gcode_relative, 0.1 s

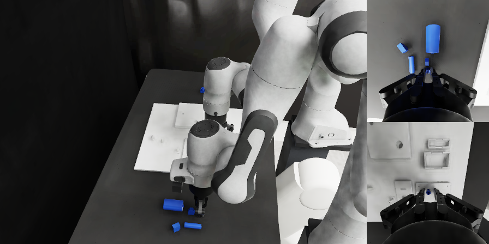R 366 -103 37, -1 -1 -100, -100 -4 1, 27. L 382 187 24, 0 0 -100, 3 -100 0, 12. Camera 345 798 880, 11 -76 -64, -99 -15 0

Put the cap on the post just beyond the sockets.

T1 G91 G1 X0.0 Y0.0 Z0.0 A0.0 B0.0 C0.0 S26.6
T2 G91 G1 X0.0 Y0.0 Z0.0 A0.0 B0.0 C0.0 S0.0
